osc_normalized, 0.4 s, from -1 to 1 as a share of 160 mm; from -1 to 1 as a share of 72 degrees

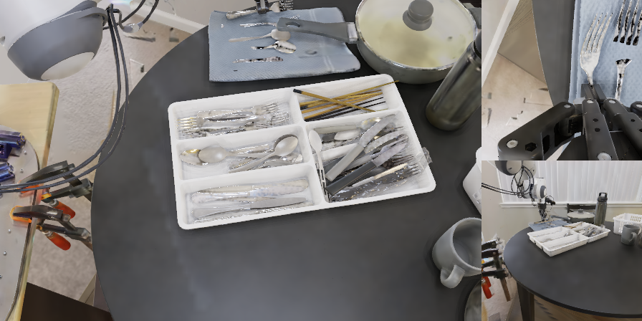R 609 546 42, 9 21 -97, 2 -98 -21, 5. Camera 517 -243 766, 1 45 -89, 100 -6 -2

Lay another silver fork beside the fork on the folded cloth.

[0.002, -0.003, 0.002, 0.000, 0.000, 0.000, 1.00]
